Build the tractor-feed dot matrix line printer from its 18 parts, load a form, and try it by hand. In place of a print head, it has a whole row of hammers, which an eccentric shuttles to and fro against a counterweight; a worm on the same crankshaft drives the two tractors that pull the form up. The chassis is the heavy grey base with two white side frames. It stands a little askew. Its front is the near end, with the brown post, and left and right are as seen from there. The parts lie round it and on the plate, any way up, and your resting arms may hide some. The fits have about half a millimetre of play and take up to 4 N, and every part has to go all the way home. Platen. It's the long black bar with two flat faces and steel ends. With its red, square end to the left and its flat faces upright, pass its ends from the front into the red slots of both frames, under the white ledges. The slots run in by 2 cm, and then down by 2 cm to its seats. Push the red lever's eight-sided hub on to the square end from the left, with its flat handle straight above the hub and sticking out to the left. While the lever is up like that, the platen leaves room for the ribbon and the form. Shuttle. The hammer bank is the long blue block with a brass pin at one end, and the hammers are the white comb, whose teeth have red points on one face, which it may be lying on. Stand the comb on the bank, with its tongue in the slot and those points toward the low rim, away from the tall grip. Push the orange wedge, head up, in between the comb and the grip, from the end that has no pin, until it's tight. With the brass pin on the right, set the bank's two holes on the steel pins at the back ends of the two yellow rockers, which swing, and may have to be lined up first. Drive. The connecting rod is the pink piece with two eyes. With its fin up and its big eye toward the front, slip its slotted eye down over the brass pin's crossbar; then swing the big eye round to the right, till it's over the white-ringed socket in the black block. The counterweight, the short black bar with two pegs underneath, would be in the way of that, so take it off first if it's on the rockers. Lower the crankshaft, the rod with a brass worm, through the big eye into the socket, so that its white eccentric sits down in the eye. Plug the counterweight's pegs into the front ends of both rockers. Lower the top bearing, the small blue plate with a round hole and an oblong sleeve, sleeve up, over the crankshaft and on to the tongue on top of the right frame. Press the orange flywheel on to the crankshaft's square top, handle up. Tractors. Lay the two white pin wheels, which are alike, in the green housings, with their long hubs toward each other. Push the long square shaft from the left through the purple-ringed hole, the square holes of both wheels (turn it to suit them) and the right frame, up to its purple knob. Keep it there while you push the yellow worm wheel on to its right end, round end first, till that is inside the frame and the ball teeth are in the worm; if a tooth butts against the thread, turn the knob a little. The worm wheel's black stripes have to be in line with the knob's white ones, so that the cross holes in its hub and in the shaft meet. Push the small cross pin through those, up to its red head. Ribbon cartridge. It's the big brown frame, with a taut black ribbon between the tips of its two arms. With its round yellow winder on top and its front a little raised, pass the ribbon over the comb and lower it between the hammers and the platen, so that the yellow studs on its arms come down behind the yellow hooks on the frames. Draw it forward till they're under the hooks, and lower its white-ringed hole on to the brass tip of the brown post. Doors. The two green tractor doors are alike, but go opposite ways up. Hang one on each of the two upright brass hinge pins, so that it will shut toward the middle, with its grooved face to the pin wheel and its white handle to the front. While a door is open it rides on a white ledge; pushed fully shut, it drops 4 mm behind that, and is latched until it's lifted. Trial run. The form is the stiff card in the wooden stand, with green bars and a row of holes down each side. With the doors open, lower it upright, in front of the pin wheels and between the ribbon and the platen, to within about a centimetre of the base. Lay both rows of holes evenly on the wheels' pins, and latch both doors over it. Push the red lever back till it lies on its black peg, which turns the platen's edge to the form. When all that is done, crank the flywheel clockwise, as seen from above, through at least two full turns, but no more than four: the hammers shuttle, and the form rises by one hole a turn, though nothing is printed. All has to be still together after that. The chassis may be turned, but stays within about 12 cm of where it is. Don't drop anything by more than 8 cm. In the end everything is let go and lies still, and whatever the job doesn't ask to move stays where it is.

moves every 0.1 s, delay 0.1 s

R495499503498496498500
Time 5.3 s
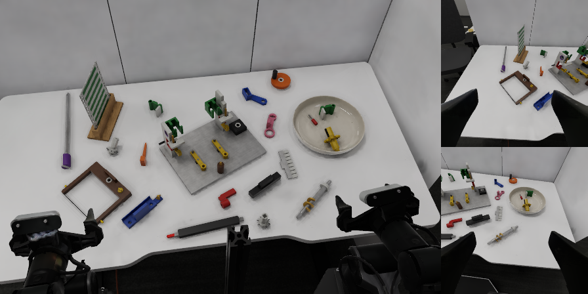C555 R573704362483550585597495522100 L422701346486548586599500516100

R491498506497492496500
R485497511494487494500
R480494514494483493500
R476492517494480492500
R474492519495479492500
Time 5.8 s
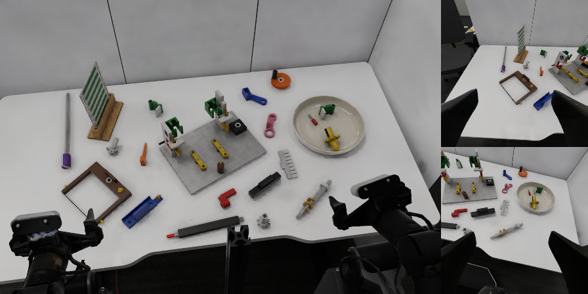C555 R568706364476559577593491536100 L422701346486548586599500516100

R472494519495479492460
R471495519495479492460
R469498519495479493460
R468500519496479493473
R466503519496478493486
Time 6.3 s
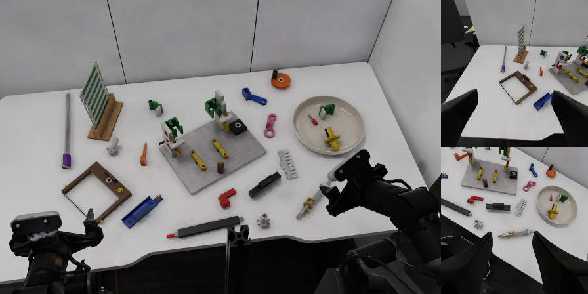C555 R557706371463571561576486563049 L422701346486548586599500516100

R465505518496478493500
R463508517496478494500
R462511516496479494500
R461515515496479494500
R460517513496479494500
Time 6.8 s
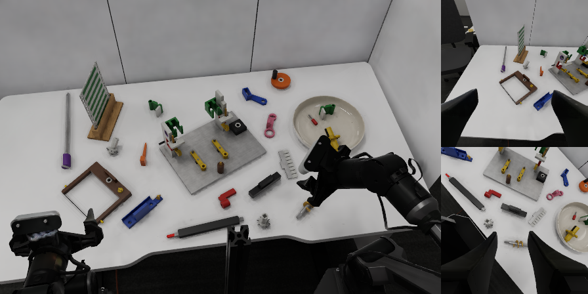C555 R544712376456580540551486585041 L422701346486548586599500516100

R472510510498486497500
R472512508498486497500
R469517507497485496500
R473513506498487497500
R473517504498486497500
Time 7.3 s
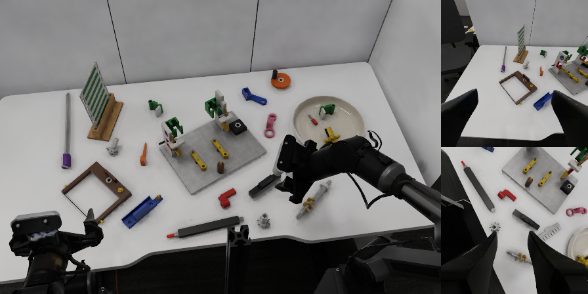C555 R532720378455586524529489595041 L422701346486548586599500516100

R470521503498485497500
R473518503499487498500
R473521501498487497500
R472524500498486497500
R475522500498488497500
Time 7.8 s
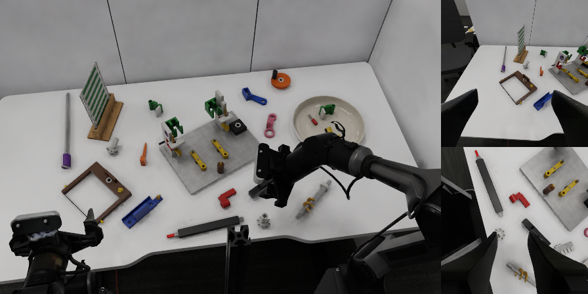C555 R523729377458590510510493599041 L422701346486548586599500516100

R475524498499487497500
R474528496498486497500
R477525496499488497500
R479524495499489498500
R482521495499491498500
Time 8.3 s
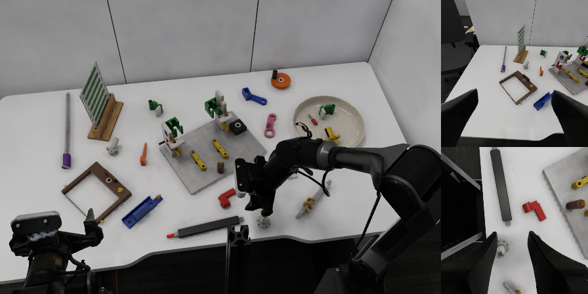C555 R515740375462593500492497600041 L422701346486548586599500516100

R484519496499491498500
R486516497499493499500
R489510498500495500500
R490508499500496500500
R491507499500497500500
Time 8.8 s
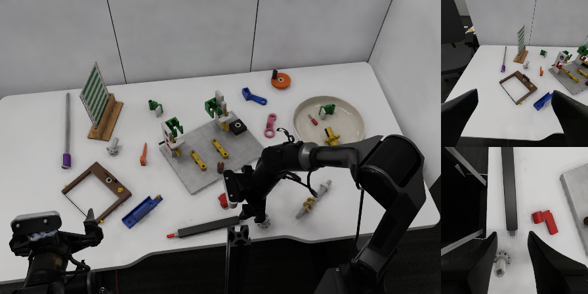C555 R510748372466594493481500598041 L422701346486548586599500516100

R492508499500497500500
R492508499500497500500
R492507499500497500500
R492507499500497500500
R493505500
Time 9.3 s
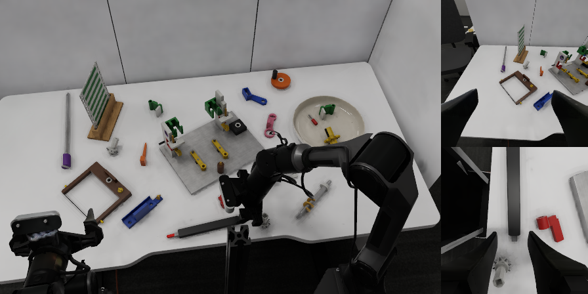C555 R509751371468594491477502597041 L422701346486548586599500516100

R494503501
R495501501
R495500501
R496500501
R497500502
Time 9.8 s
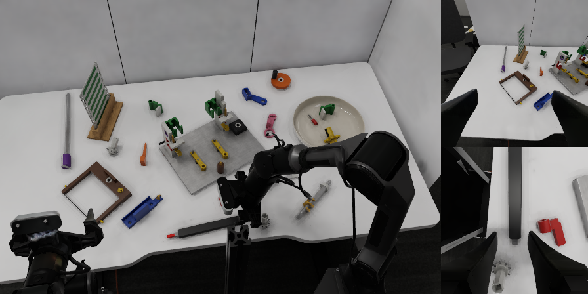C555 R508752370468594490475502597041 L422701346486548586599500516100

R498500501
hold
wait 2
R497508499
R494514499
R494513499
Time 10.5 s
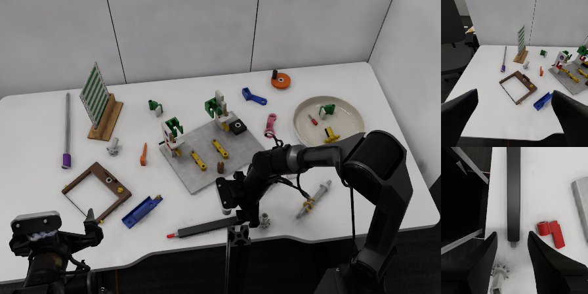C555 R507754371468594490475501597041 L422701346486548586599500516100

R495512499500500501500
R495511499
R496510499
R498508498
R499507498
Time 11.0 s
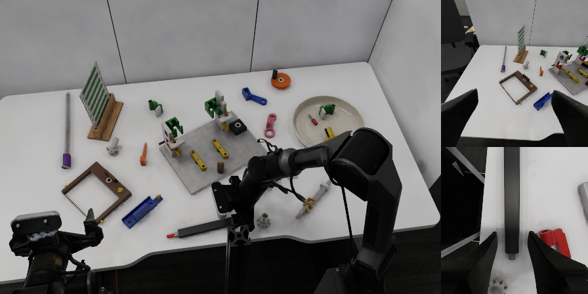C555 R504758371467594491475501597041 L422701346486548586599500516100

R499508498
R499509498
R499509497
R500506498
R501504498
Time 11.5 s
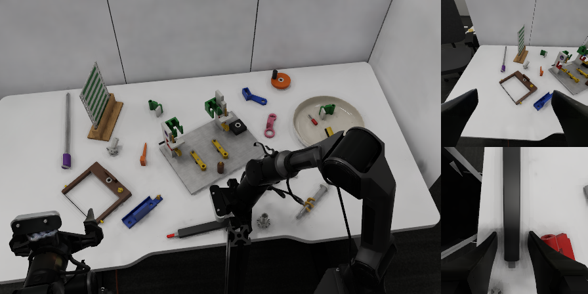C555 R503761370466594491475501597041 L422701346486548586599500516100

R502502498
R502501498
R502501498
R502501498
R502501498
R502501498
R502501498
R502501499
R502501499
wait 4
R500500500499500500460
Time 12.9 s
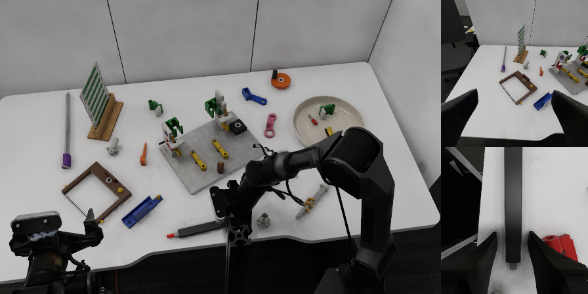C555 R503762370467594491475501597041 L422701346486548586599500516100

R500500500499500500460
R500500500500499500474
R500500501500499500477
R500500501500500500477
R499500501500500500477
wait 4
R499488500 L504499504497503500500
R499475500 L507497507494507500500
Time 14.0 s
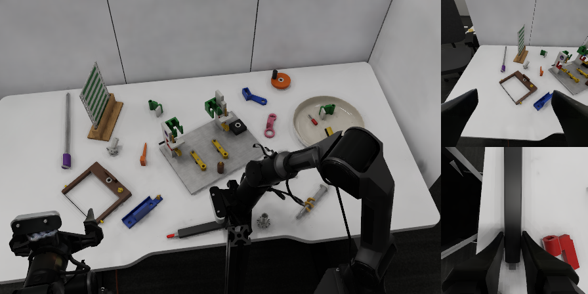C555 R503762370467594490475501597023 L422701346486548586599500516100

R497469509506498502490 L512496513490511500500
R494467520513497503490 L517495517488514499500
R490475527519496505490 L520496519486517499460
R487481531522495506490 L522497521486518499460
R482482532524494508490 L523498522486518499460
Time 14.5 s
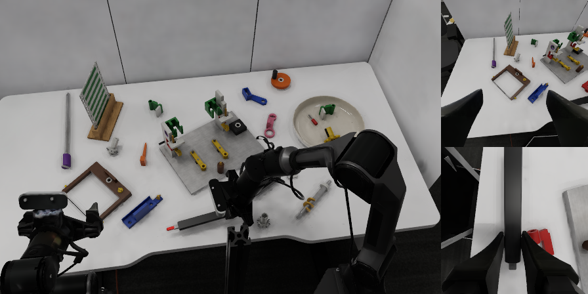C555 R503755374467594497471493595023 L425700351496560580600502503086

R480481532524493510490 L524499523486518499464
R477478530524492511490 L526500524486518499477
R476477528524491511490 L527502525486518498492
R475475524524491511490 L529505525487519498500
R475473522524490511490 L530507524486519498500
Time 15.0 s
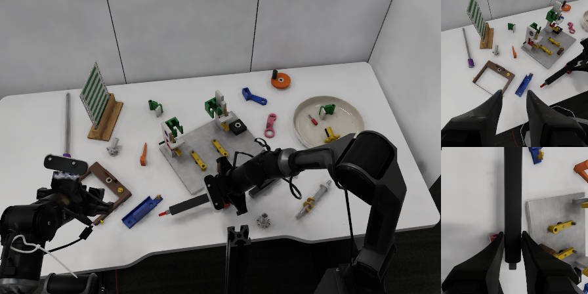C555 R496751385458588519464464586023 L434701360514575564598500478031

R474472517523490512490 L531510523486518499500
R474471514522490513490 L533512523486518499500
R473470509521489514490 L535516521486518499500
R473469506521488514490 L536518521486518498500
R472468501520488514490 L537519519487518498500
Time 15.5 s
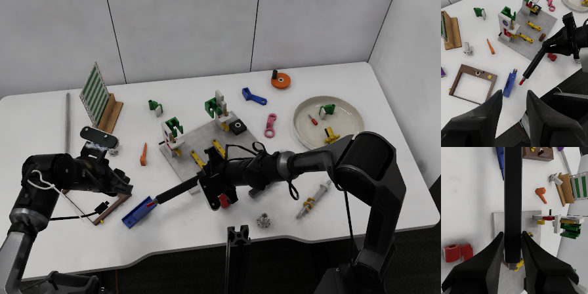C555 R486741393441571537459434563023 L447706371529587539588491454031

R472468498519488515490 L536520517487517498500
R472467493518487515490 L532519513489514498500
R473467490517486515490 L528516510491512498500
R474466485517485516490 L519510505495508498500
R476468483515486516490 L511504502497504499500
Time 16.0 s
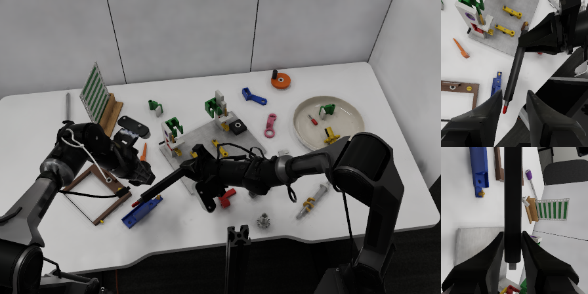C555 R475731392423551539463415537023 L459715377536592517578481440031

R482475485511489513490 L506501500
R485478485509491511490 L505499500
R488481485508491510490 L504500499
R489482485507491510490 L504500499
R490484486506492509490 L503500499
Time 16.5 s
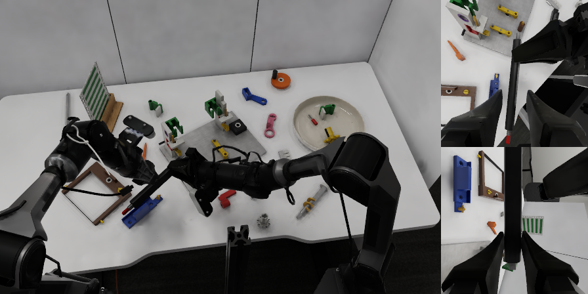C555 R469724387413535534470407520023 L460716378536592516576480439031

R492490489504495508490 L502500499
R495495491503496506490
R496499492502497506490
R497499492502497506490
R497499493502497506490
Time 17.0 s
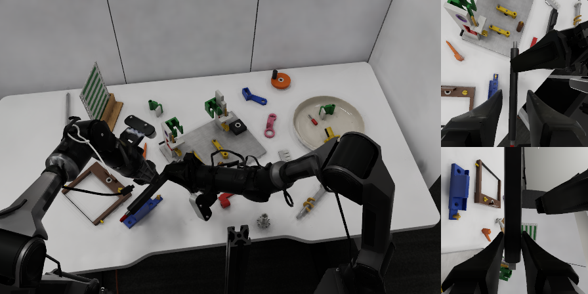C555 R467725385409529530474405514023 L461716378537592515576480438031

R497496493502497505490
R498493495501498504490
R498492495501499504490
R498491496500499504490
R499491496500499504490
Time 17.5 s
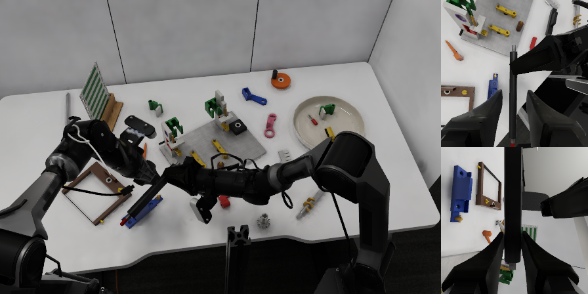C555 R466726384409528529475404513023 L461716377537592515576479438031

R499491496500499504490
R499492497500499504490
R499494498
R499495498
R500497499
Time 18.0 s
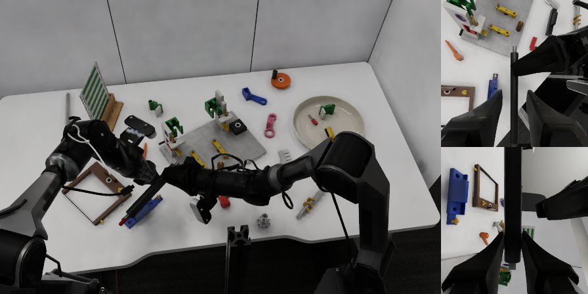C555 R466725383407525528478403512023 L461716377537592515576479438031

hold
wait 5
L503508501500500499500
L506515502
L505515502500499499500
L505515503
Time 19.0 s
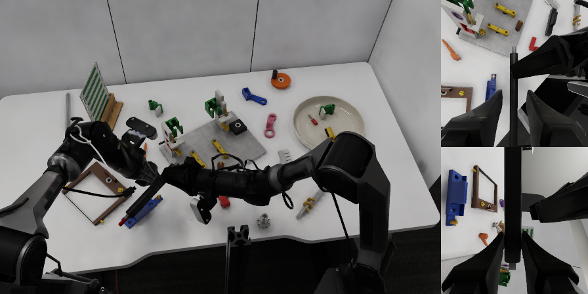C555 R466724383407524528478403512023 L462718377538592514576478439031

L504514504
L504513504
L503510503
L503509502
L503510502
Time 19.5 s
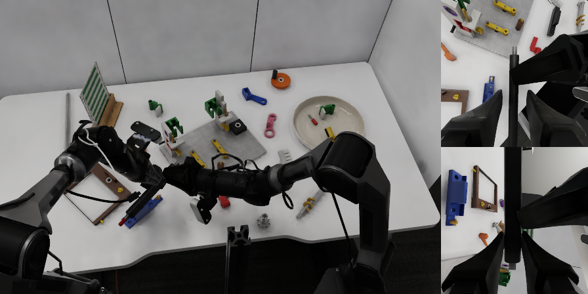C555 R466724383407524528478403512023 L464722378538591514577477440031

L503511502
L502511503
L501508502
L501505502
L500503501
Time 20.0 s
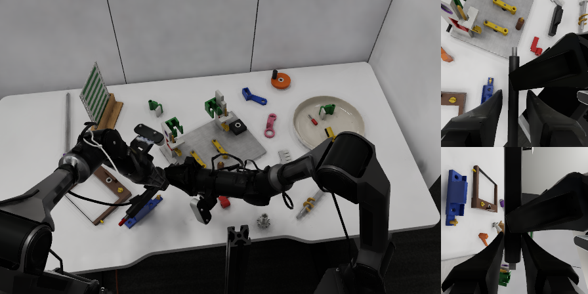C555 R466724383407524528478403512023 L465725379538591514577477440031

L500503501
L499503501
L499503500
L499502500
hold
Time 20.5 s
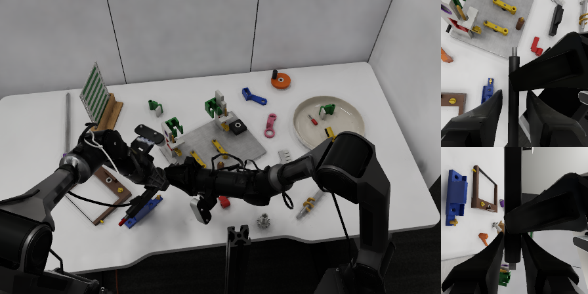C555 R466724383407524528478403512023 L465725379538591515577478440031

hold
hold
L500500500500500499469
L500500500500500499469
L500500500500500499484
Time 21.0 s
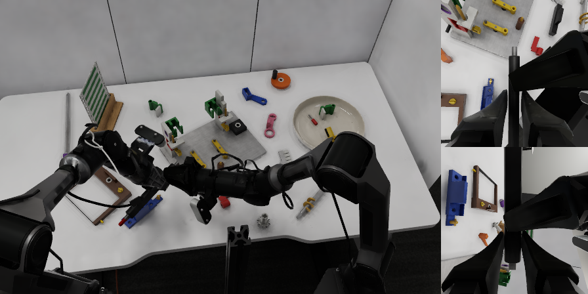C555 R466724383407525528478403512023 L465726379538591515576478439015

L500500500500500500488
L500499500500500500488
L500499501500500500488
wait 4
R500500500
R501501499
R501501499500500499514
R501501499500500499512
R500501499500500499509
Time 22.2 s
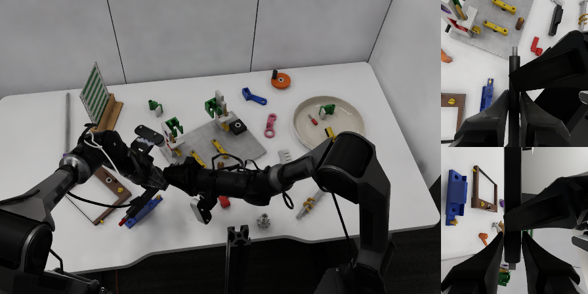C555 R466724383407524528478403512029 L465726379539591515576477440013

R500503499
R500504499
R500504499
R509502497
R515500496
R519499497
R513499498
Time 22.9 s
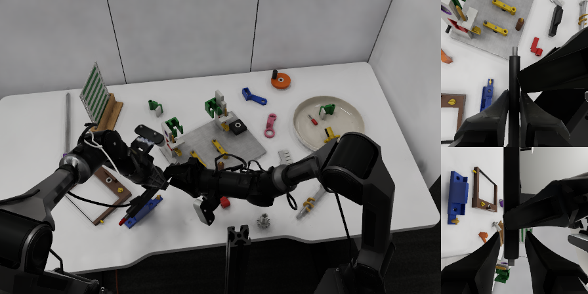C555 R469723381407525528478403512033 L465725379539591515576477440013

R511499499
R510499499
R511499499
R511499499
R511499498
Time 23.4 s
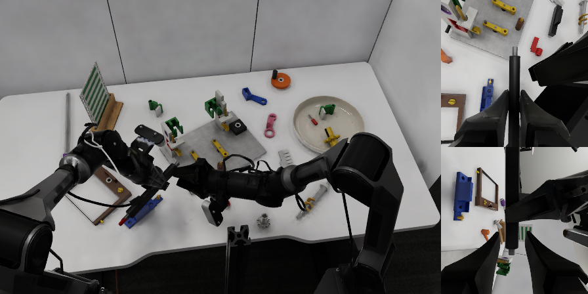C555 R472722380407525528478403512033 L465725379539591515576477440013

R510499498
R509500499
R506500500
R504501501
R502501501
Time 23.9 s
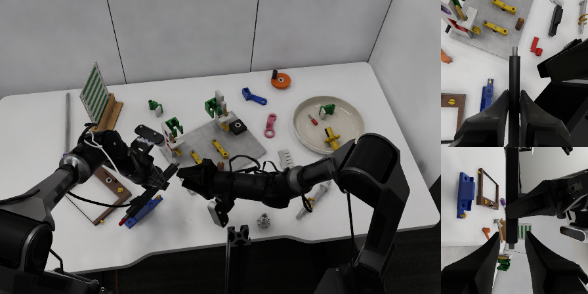C555 R475721380407525528478403512033 L465725379539591515576477440013

R502501501
R502502501
R502502501
R502501501
hold
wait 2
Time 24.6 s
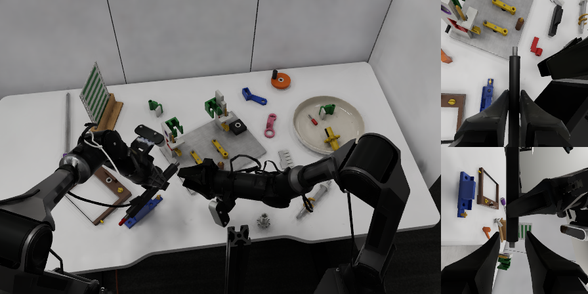C555 R476722380407525528478403512033 L465725379539591515576477440013

hold
R510493501498503500500
R519486502496505499500
R525483513491510498500
R527484524487514497500
R520492521489512497500
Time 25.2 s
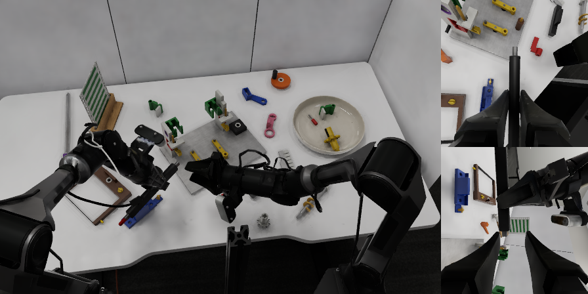C555 R482716382409525533480404518033 L465725379539591515576477440013

R520493521489513498500 L505499511501502501490
R521489524487515499500 L509498523502504502490
R524486526486517500500 L515499533503506503490
R524485526486517501500 L518501536503507504490
R520487521488514501500 L518502532503507504490
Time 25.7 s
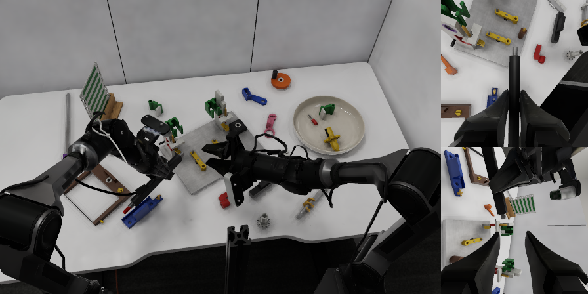C555 R490712390416533544482408535033 L467725386538591515575479438013

R520488519488514502500 L519505531503508504490
R521488517489514502500 L520507532503508504490
R520488516490513502500 L520507531503508504490
R522488515489514503500 L521509531503508504490
R523487514488514503500 L523511531503508504490
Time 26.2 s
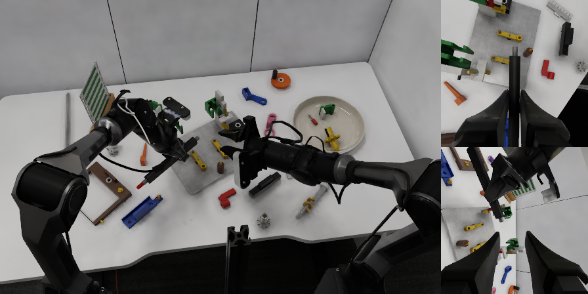C555 R500707397426539554494415552033 L476728402534593515570486429013

R522487513489514503500 L522512529503507504490
R522487512489514504500 L523515528503507504490
R523488510490514503500 L524516528503508505490
R523488509489513504500 L523516526503507504490
R525488507488514505500 L524518525504507504490
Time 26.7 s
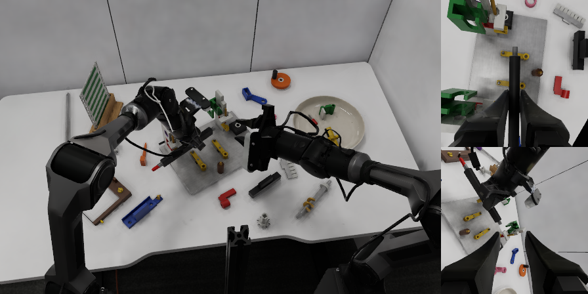C555 R509703402435544562509423564033 L484734415530594515563492423013

R526487506488515506500 L525520525504507504490
R522489505489513505500 L522517520504507504490
R525487503488515506500 L520516517503506503490
R529486502487517507500 L519516515503506503490
R534485500486519508500 L513510510503504502490
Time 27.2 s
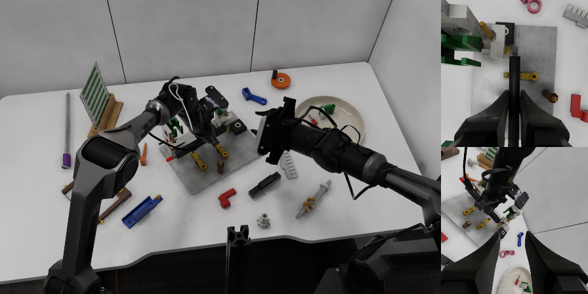C555 R520698404444549567528435571033 L493743425526595517557498418013

R536485498486519508500 L508504504502503502490
R536486495486519509500 L504499500
R535487492486519509500 L503496500
R534488489486519510500 L503497499
R534488487486519511500 L503497499
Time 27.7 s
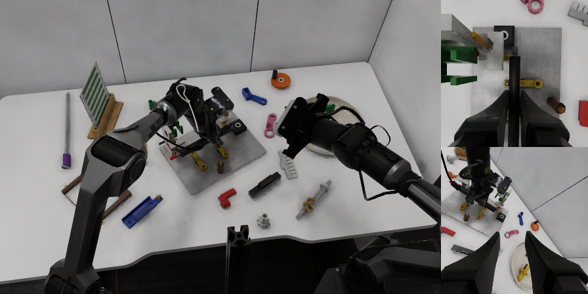C555 R535693403457556571554452569033 L495746427525595517555501417013

R533489484486519511500 L503497499
R532490481486519511500 L502497500
R531491479486518511500 L501497500
R531492477486518512500 L500498501
R529493474487518512500 L500498501
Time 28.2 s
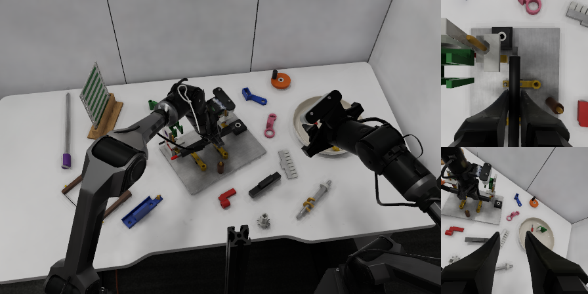C555 R549689396469563571578474557033 L495746426525595517555501416013

R526494473487517511500 L500498500
R518496480490512508500
R514498482492510507500
R511499483493509507500
R511499483493509507500
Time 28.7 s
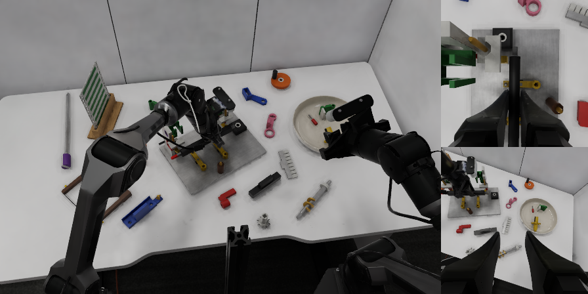C555 R559687388475568569590491542033 L496745426525595518555501416013

R510499485494507505500
R506501489495505504500
R504503493496503503500
R503505495497502502500
R502508495497501502500
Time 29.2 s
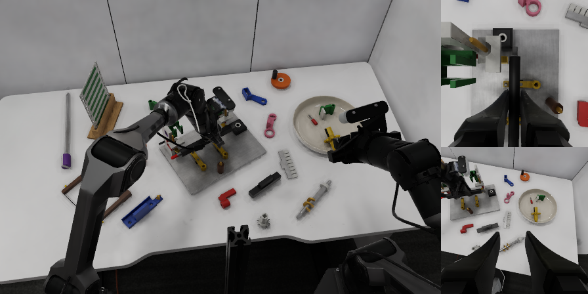C555 R563687384477570568595499532033 L496745426525595518555501416013

R501510495497501501500
R501509496
R499505497
R499502498
R498501499
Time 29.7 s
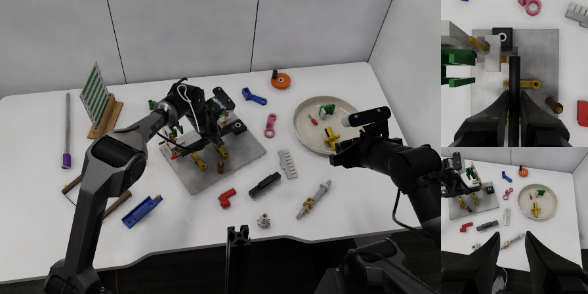C555 R564690383478571567596501529033 L495745426525595517555501416013

R498501499
R498501499
R498500499
R498500499
hold
hold
